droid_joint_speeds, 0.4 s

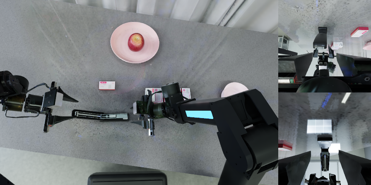R joints 18 123 49 7 -50 -63, 292 -12 39, -3 82 -58, -100 -3 1, 53. L joints 17 121 64 -58 55 120, 295 201 109, 1 -85 -52, 100 3 -3, 55. Camera 150 7 715, 33 -6 -94, 0 -100 6

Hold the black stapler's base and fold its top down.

[0.00, 0.00, 0.00, 0.00, 0.00, 0.00, 0.37, 0.06, -0.01, -0.09, -0.01, -0.03, 0.10, 0.35]
